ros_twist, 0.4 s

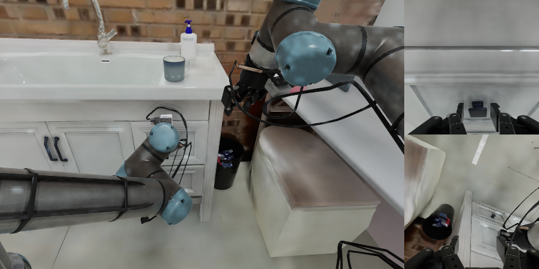R 426 -171 607, 35 15 -93, -39 92 0, 61. L 568 35 374, 74 1 -67, 1 -100 0, 44. Camera -102 -5 897, 81 -11 -58, -10 -99 5

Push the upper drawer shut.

right_twist: {linear: {x: 0.000, y: 0.000, z: 0.000}, angular: {x: 0.00, y: 0.00, z: 0.00}}
right_gripper: {position: 0.060}
left_twist: {linear: {x: -0.101, y: 0.001, z: 0.075}, angular: {x: 0.01, y: 0.00, z: 0.00}}
left_gripper: {position: 0.060}
